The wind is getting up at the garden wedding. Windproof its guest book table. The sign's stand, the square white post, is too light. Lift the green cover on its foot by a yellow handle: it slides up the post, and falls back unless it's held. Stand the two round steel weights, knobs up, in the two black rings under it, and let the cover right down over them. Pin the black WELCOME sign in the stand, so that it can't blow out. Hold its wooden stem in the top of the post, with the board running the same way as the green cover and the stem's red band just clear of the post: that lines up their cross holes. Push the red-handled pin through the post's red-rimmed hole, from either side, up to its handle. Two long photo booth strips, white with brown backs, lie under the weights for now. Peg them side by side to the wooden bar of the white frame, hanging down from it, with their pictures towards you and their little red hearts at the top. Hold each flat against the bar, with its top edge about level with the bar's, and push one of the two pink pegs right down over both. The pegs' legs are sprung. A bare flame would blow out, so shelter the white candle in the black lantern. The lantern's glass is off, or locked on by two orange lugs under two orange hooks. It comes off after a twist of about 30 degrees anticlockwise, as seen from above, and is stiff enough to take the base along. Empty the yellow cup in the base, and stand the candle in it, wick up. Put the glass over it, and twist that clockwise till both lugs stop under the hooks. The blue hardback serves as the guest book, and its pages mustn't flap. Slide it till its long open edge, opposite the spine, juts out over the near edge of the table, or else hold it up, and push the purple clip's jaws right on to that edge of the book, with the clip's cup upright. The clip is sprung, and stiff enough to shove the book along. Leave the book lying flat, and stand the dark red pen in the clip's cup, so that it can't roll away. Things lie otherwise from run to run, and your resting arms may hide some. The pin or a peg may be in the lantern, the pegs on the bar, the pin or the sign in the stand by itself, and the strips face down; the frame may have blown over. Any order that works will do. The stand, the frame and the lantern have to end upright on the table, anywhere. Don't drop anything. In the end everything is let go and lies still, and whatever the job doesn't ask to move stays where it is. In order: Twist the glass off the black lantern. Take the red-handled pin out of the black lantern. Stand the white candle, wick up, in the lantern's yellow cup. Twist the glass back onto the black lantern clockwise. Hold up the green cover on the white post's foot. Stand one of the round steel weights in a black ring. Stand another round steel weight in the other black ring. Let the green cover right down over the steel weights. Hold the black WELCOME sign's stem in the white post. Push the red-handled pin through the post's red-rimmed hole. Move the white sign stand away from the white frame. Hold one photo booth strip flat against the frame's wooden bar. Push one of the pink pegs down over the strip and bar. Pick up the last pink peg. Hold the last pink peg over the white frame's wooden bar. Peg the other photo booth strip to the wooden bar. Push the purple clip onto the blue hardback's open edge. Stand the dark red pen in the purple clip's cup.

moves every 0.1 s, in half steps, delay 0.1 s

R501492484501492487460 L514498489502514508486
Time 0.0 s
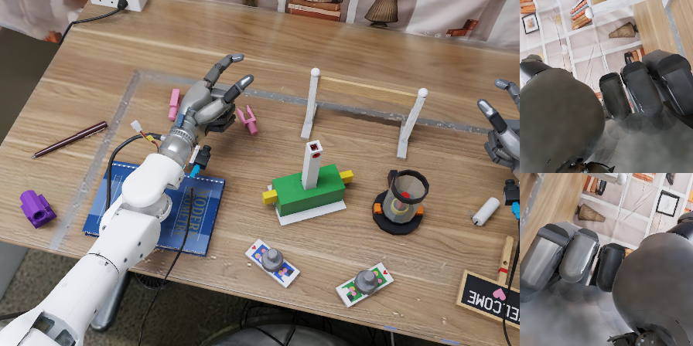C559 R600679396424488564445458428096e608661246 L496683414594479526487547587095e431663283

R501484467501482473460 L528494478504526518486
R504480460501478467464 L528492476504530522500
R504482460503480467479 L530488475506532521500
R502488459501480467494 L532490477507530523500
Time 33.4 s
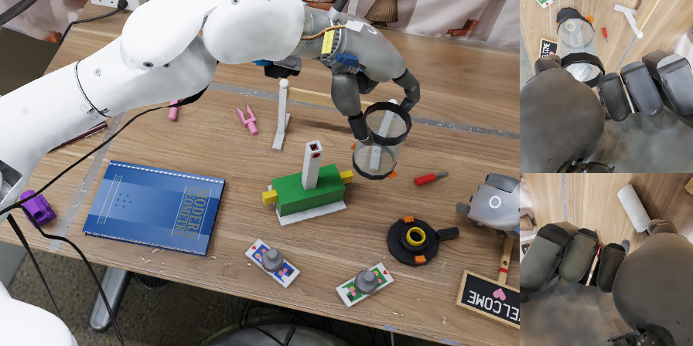C559 R606719360530587540571507430034e636629246 L540641357510598486567504574061e421618320

R505512505
R505512503
R505514503
R505514505
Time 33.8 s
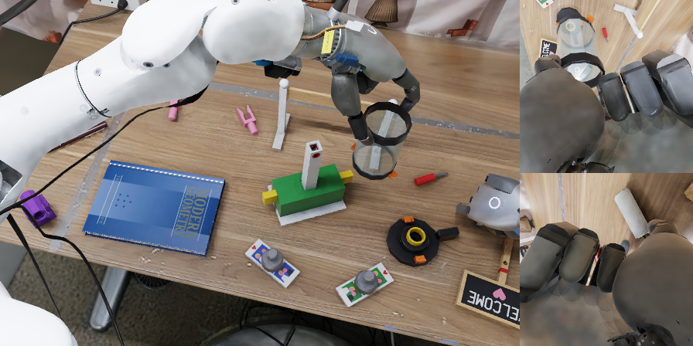C559 R607722361530587540571507430034e635631247 L540641357510598486567504574061e421618320

R505514505
R505514505
R505514503
R504508501
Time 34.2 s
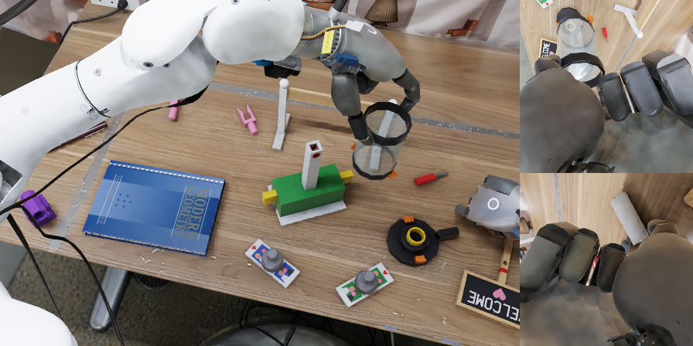C559 R608725362530587540571507430034e634632248 L540641357510598486567504574061e421618320

hold
hold
hold
R500500500502500500464
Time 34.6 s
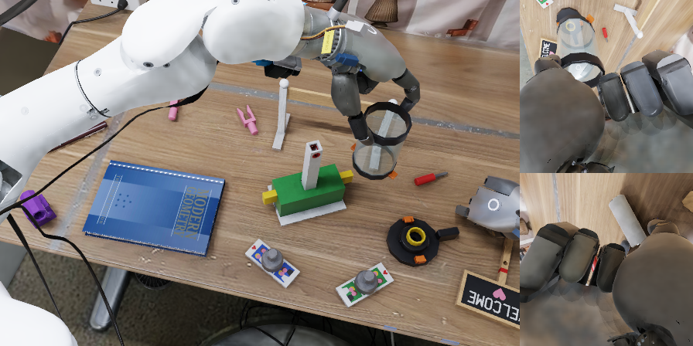C559 R608725362530587540571507430034e634633249 L540641357510598486567504574061e421618320

R500500500502500500464
R500502498500500500484
R502500500500500500484
R502500500500500500484
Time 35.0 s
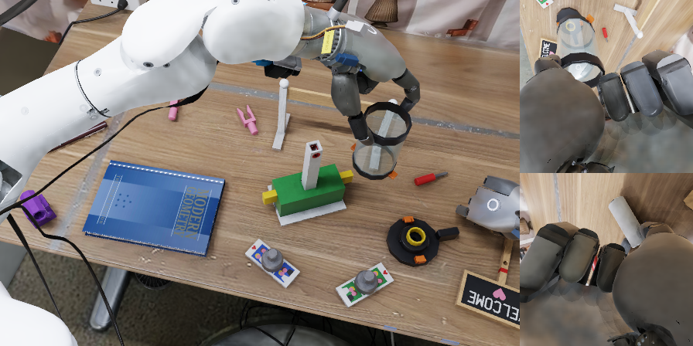C559 R608725362530586540571508430019e634632248 L540641357510598486567504574061e421618320

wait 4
R500474500498502502490
R500448500499504504490
R497442505499510516490
R491454506496516529490
R487470497494518532490
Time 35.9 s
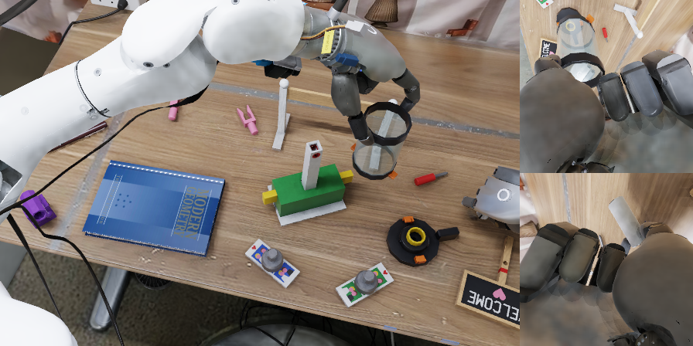C559 R607717361524590537566513426019e635629247 L540641357510598486567504574061e421618320

R484476493494518532490
R480480492492520532490
R478480492492520532490
R478482490494518532490
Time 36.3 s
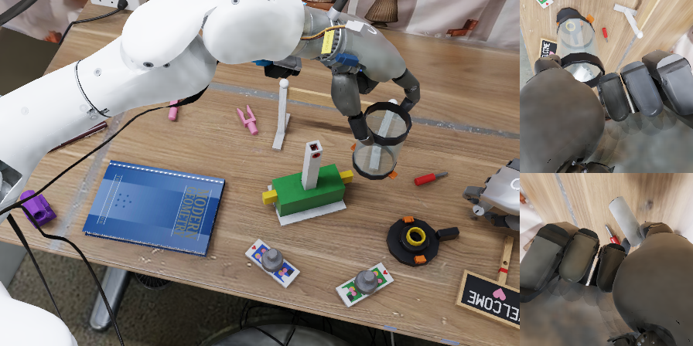C559 R603712360506595530551523417019e636629244 L540641357510598486567504574061e421618320

R478484490494518532490e496514478
R475486489492520532490e493518477
R471484490493520534490
R471484490495518534490
